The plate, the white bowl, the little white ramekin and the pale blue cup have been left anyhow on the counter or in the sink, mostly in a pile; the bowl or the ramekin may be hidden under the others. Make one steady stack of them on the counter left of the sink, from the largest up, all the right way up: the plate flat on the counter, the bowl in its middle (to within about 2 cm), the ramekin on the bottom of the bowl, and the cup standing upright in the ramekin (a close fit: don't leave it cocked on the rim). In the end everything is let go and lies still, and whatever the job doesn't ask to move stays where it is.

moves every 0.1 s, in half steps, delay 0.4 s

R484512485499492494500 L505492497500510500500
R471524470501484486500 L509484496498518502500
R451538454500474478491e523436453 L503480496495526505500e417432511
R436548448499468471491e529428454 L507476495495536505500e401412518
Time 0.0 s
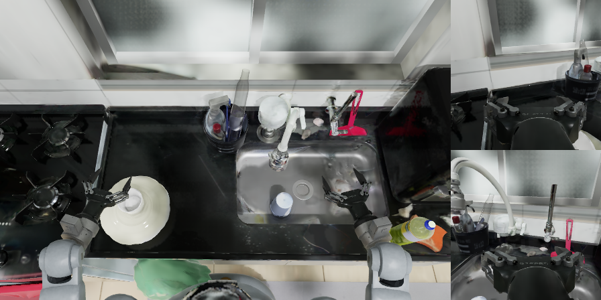C566 R584738344478525594597497524102e595747186 L412738345527524593596502472102e394747188

R428552450496464469488 L498482498494536509500
R423546455495462471493 L494486501494534509500
R417536466497460471490 L495488503496534511500e428424550
R413534474499458473493 L493492505496534513500e431418554
R410526483501458474490 L491498506495534515500
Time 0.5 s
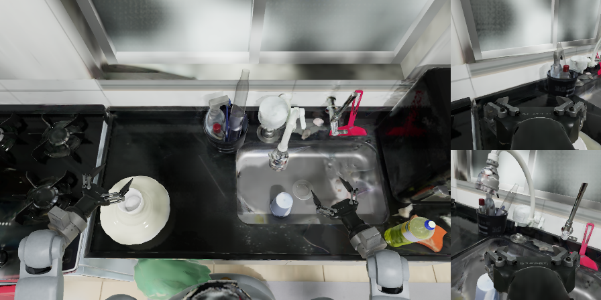C566 R572746335463530588588479543094e599737180 L417733343548528583586503449102e379735193

R410522490501458472493 L488498510495534515500
R403510498505458474490 L486504512497532518500
R398506504507458475493 L485506514496532520500
R395502505510458477490 L485512514496532520500
R393500505515460482493 L483512515498530522500
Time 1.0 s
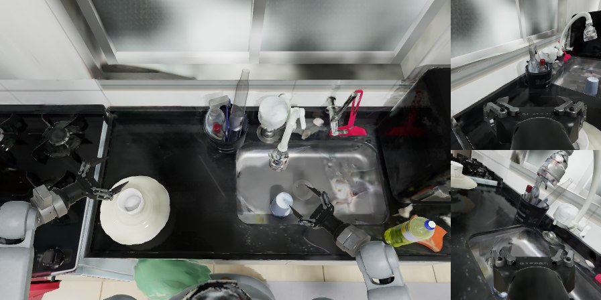C566 R551756328444543571559460571080e613726187 L419730342570538561562510422102e362717208

R394500499523464488491 L481518513498528522500
R398504489526466493494 L484518511498530522500
R398502479533468498490 L482524509495528526500
R394492479537472507493 L482526509497526528500
R399498473537474509490 L483526503497526528500
